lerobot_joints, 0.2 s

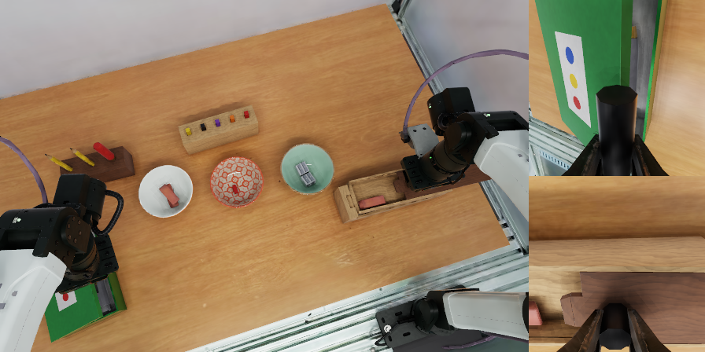R joints -13 90 62 -61 0 -10, 261 -367 78, 1 0 -100, -6 -100 0, 18. L joints -14 95 76 -80 -20 -24, 265 296 130, -6 37 -93, 12 -92 -37, 19. Camera 153 -3 759, 29 -9 -95, -29 -96 0
{"right_j1.pos": -12.9, "right_j2.pos": 90.1, "right_j3.pos": 62.1, "right_j4.pos": -61.4, "right_j5.pos": 0.3, "right_j6.pos": -10.1, "right_grip.pos": 19, "left_j1.pos": -14.3, "left_j2.pos": 95.2, "left_j3.pos": 75.9, "left_j4.pos": -79.9, "left_j5.pos": -19.7, "left_j6.pos": -23.6, "left_grip.pos": 21}

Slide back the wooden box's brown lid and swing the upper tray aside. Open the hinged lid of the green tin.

{"right_j1.pos": -15.8, "right_j2.pos": 91.9, "right_j3.pos": 63.5, "right_j4.pos": -61.5, "right_j5.pos": 2.1, "right_j6.pos": -11.0, "right_grip.pos": 4, "left_j1.pos": -9.9, "left_j2.pos": 91.3, "left_j3.pos": 81.4, "left_j4.pos": -87.2, "left_j5.pos": -20.7, "left_j6.pos": -18.2, "left_grip.pos": 15}
